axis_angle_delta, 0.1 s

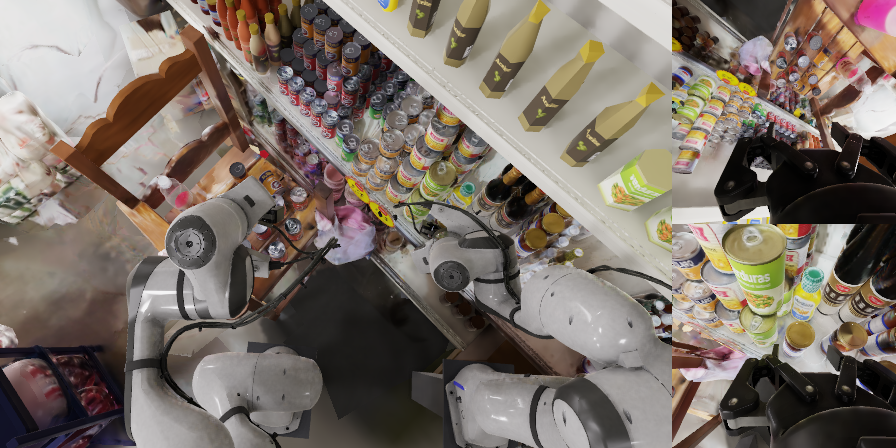R 425 -152 257, 56 -18 -81, -31 -95 0, 79. L 355 333 525, 48 0 -88, 3 100 2, 89. Camera 72 133 1335, 30 2 -95, 8 -100 0

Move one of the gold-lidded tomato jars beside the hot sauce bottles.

right position: 0.1 0.0 -0.3; rotation: 0.60 0.66 0.46 0.1; gripper: 7.9
